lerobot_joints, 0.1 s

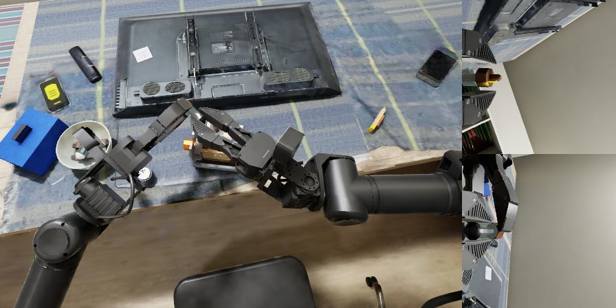R joints -58 -53 87 -129 -63 -14 -33, 469 47 225, 73 69 0, 68 -72 -16, 24. L joints -7 45 -12 -120 121 23 4, 496 77 232, 60 -79 7, -30 -15 94, 38. Camera 184 30 691, 38 -7 -92, -17 -98 0
{"right_j1.pos": -57.6, "right_j2.pos": -53.5, "right_j3.pos": 86.9, "right_j4.pos": -129.3, "right_j5.pos": -63.4, "right_j6.pos": -13.6, "right_j7.pos": -33.0, "right_grip.pos": 22, "left_j1.pos": -6.8, "left_j2.pos": 44.9, "left_j3.pos": -12.2, "left_j4.pos": -119.9, "left_j5.pos": 120.7, "left_j6.pos": 22.8, "left_j7.pos": 3.7, "left_grip.pos": 35}

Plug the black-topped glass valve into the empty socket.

{"right_j1.pos": -57.6, "right_j2.pos": -53.5, "right_j3.pos": 86.9, "right_j4.pos": -129.3, "right_j5.pos": -63.4, "right_j6.pos": -13.6, "right_j7.pos": -33.0, "right_grip.pos": 0, "left_j1.pos": -4.7, "left_j2.pos": 46.3, "left_j3.pos": -10.6, "left_j4.pos": -120.8, "left_j5.pos": 121.3, "left_j6.pos": 22.8, "left_j7.pos": 2.7, "left_grip.pos": 36}
